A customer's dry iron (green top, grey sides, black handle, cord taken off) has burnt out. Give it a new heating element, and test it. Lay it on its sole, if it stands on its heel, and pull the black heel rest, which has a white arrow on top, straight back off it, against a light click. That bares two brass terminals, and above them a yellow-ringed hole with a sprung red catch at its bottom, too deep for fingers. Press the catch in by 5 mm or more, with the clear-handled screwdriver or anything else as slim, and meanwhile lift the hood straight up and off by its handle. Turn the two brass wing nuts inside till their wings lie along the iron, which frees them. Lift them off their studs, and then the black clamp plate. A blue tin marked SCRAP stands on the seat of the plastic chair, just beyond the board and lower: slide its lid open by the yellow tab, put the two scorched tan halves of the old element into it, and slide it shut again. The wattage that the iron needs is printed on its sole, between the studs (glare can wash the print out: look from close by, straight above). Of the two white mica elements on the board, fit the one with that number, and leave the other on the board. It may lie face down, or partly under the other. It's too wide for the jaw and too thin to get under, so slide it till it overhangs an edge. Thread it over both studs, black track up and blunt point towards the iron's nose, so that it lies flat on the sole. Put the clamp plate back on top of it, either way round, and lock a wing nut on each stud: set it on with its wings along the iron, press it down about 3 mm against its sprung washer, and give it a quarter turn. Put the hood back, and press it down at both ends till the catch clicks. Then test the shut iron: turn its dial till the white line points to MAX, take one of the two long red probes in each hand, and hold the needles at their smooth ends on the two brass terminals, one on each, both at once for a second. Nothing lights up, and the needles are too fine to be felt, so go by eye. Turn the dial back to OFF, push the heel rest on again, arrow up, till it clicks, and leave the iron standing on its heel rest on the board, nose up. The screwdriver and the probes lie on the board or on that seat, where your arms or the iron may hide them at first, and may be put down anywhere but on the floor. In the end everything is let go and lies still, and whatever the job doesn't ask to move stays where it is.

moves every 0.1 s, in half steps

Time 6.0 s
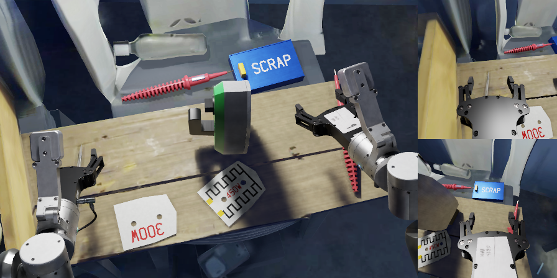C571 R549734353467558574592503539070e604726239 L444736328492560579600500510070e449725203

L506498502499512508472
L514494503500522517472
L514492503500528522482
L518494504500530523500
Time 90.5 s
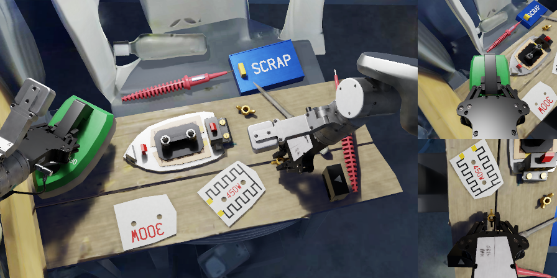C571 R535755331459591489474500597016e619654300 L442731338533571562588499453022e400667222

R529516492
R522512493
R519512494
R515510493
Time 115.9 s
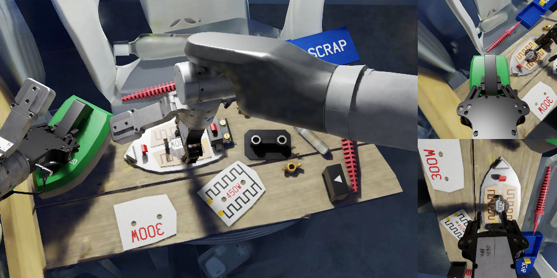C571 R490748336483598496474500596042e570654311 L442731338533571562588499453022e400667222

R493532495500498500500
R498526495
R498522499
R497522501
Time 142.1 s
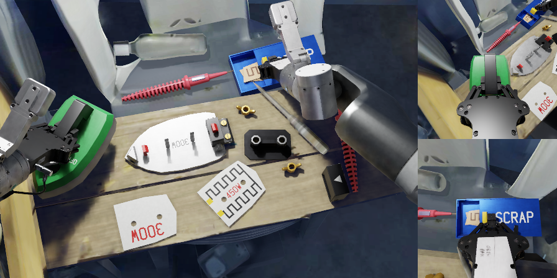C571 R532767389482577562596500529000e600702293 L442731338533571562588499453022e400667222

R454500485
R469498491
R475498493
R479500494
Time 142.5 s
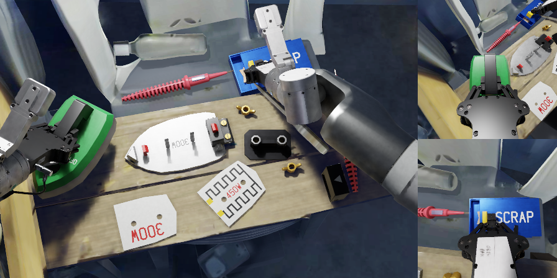C571 R526767387481577561596500529000e596703293 L442731338533571562588499453022e400667222

R479500494
R484500496
R486500497
R487500495
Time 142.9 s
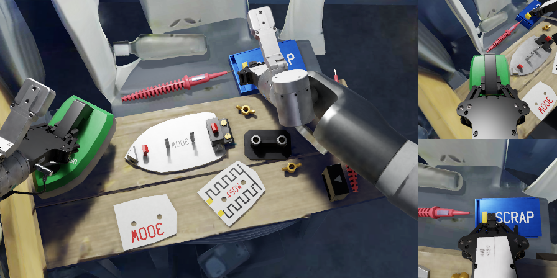C571 R523767386481577561596500529000e594703293 L442731338533571562588499453022e400667222

R485500494
R484498496
R491500496
hold
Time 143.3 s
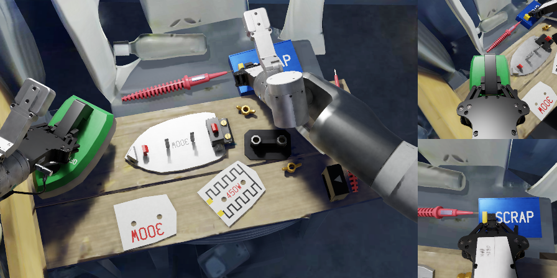C571 R522767385481577561596500529000e593703293 L442731338533571562588499453022e400667222

hold
hold
R504480501 L494496515
R508462501500498500500 L488494532
R497446484500482500500 L487492540
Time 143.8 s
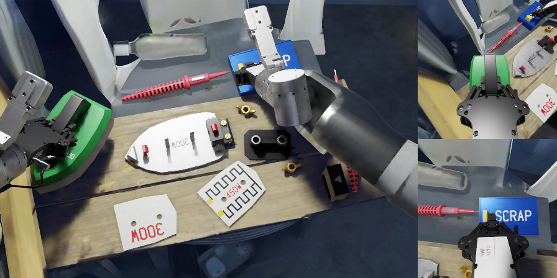C571 R521763384479577560595501532000e595703294 L441731341533571562588499453022e400668225

R487444465502470501500 L490490539
R492462476503480499500 L493492525
R489468468501480498500 L498494512
R479462454500472500500 L500498504
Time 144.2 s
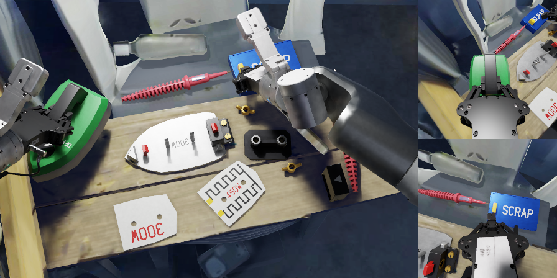C571 R518755376469577555588501548000e602700294 L440730345533571562589499454022e401668228

R486466465502478501500
R487470465503478499500
R482468451503470499500
R486472463503478499500
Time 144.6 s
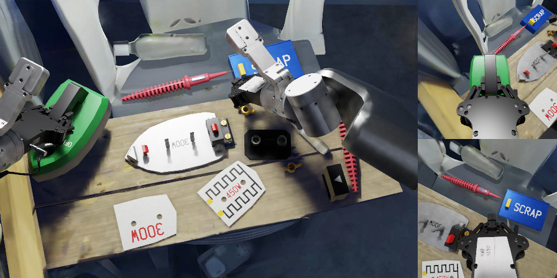C571 R514749367459577549577501563000e608696293 L440730345533571562589499453022e401668228

R487476461503478499500
R479474447502470501500
R487478461502478501500
R488482459503478499500
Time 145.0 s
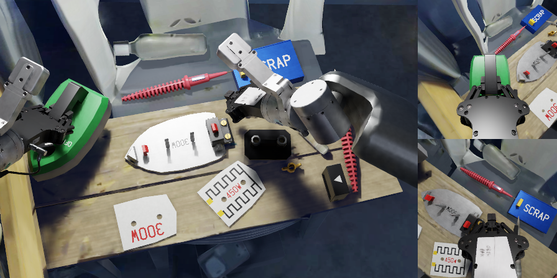C571 R510745358451576542565501576000e612693293 L440730345533571562589499453022e401668228

R481484444503470499500
R486486456502478501500
R486492458502478501500
R478492445502472501500
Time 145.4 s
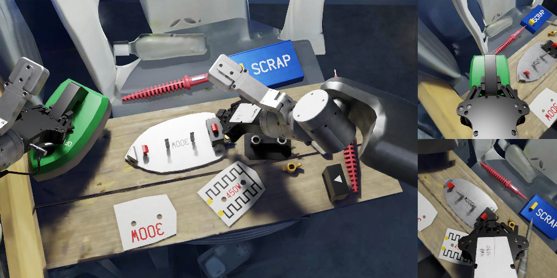C571 R506743348443576532550500587000e615690293 L440730345533571562589499453022e401668228

R485494456502478501500
R484496458504478501500
R480500445504472501500
R483500453502478501500
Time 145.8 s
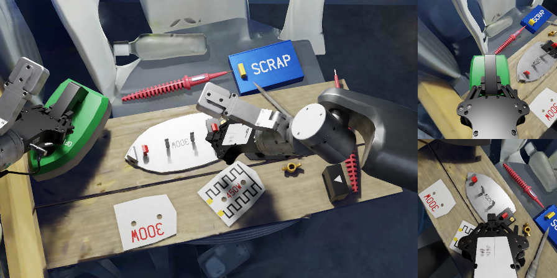C571 R501743337437574523534500594000e616688294 L440730345533571562589499453022e401668228

R485504456500478500500
R476506444501472503500
R481506454501478503500
R481508454502478501500
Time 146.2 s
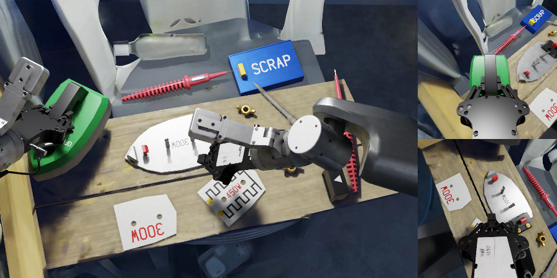C571 R498744327433574512518500598000e616686295 L440730345533571562589499453022e401668228

R474508443502472501500
R477506453499478502500
R477508453499476502500
R474512445502470501500
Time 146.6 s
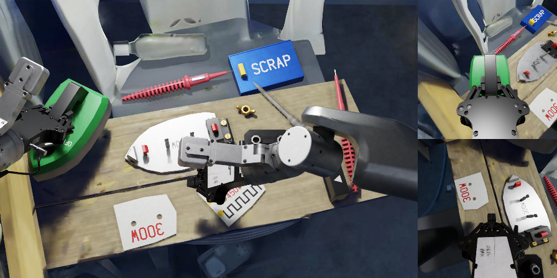C571 R493746316431573499499500600000e614686296 L440730345533571562589499453022e401668228

R479510458502478501500
R479508458500478500500
R473512447500472500500
R477508459500478500500e478510509
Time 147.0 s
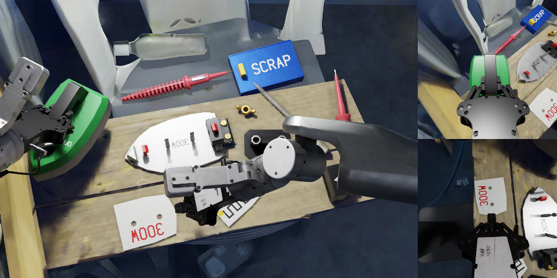C571 R488748306432572487481500598000e609685299 L440730345533571562589499453022e401668228

R479510460500478500500e474510507
R475512454499474502500
R479510460499478502500
R482506470500482500500
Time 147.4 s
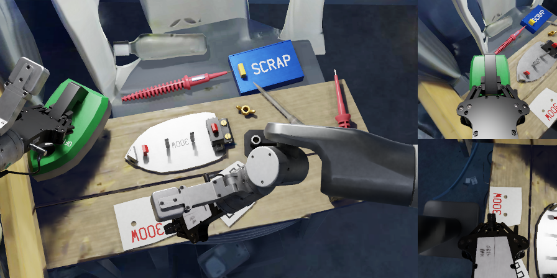C571 R484750298435572476465500594000e603687301 L440730345533571562589499453022e401668228

R483506472500480500500
R483506472502480501500
R488506481503486499500
R492504488500492500500
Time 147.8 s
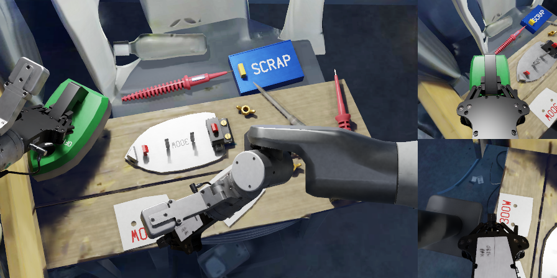C571 R481751292438572468455500589000e599687303 L440730345533571562589499453022e401668228

R496508499
R499514502
R500516500
R501516498
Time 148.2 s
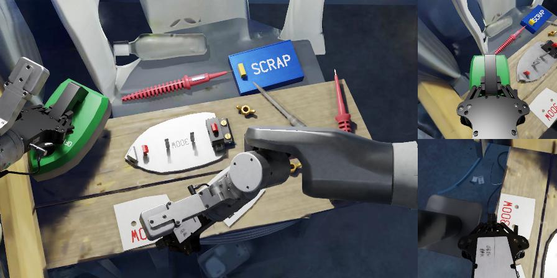C571 R480753292438572468454500589000e598687303 L440730345533571562589499453022e401668228

R500516500500498500500
R500518500
R500512500
R500504500
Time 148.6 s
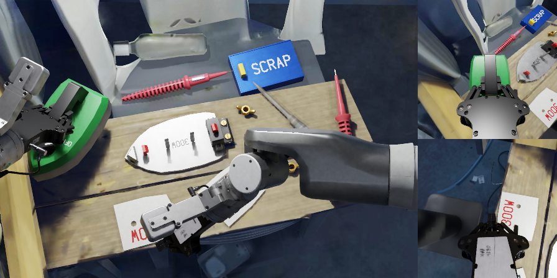C571 R480756292438571467453500588000e597688302 L440730345533571562589499453022e401668228

hold
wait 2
R499518502
R497534501
R496528509501494498500
